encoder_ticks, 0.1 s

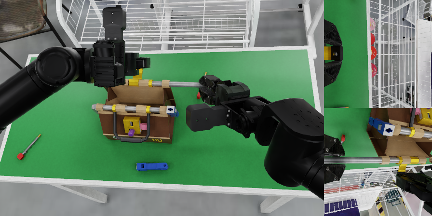R joints -60 -68 82 -118 -10 22 18, 540 -152 200, 61 50 -61, 71 -1 71, 14. L joints -69 22 -71 -79 121 35 71, 616 38 197, 56 -1 -83, -2 -100 0, 27. Camera 157 -198 915, 40 19 -90, 10 -98 -16
1360,1275,2977,704,1935,2294,2252,14,1268,2303,1238,1147,3420,2444,2861,27

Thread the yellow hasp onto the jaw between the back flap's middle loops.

1360,1275,2977,704,1935,2294,2252,0,1271,2302,1237,1149,3418,2443,2860,0
